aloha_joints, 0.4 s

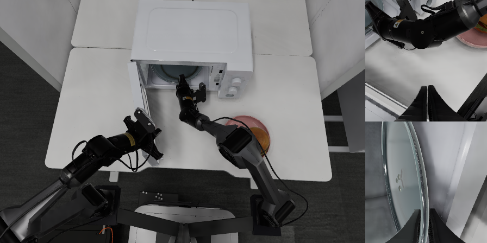R joints 43 140 -91 64 -32 45, 507 41 59, 87 21 -45, -45 -9 -89, 8. L joints -41 63 -47 -9 38 13, 220 102 256, 46 -48 -75, -72 -69 0, 0. Camera 14 4 1000, 31 2 -95, 5 -100 -1
[-0.721, 1.097, -0.813, -0.155, 0.658, 0.229, 0.00, 0.757, 2.441, -1.581, 1.113, -0.554, 0.783, 0.08]

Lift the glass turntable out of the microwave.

[-0.721, 1.097, -0.813, -0.155, 0.658, 0.229, 0.00, 0.759, 2.410, -1.579, 1.104, -0.575, 0.768, 0.00]
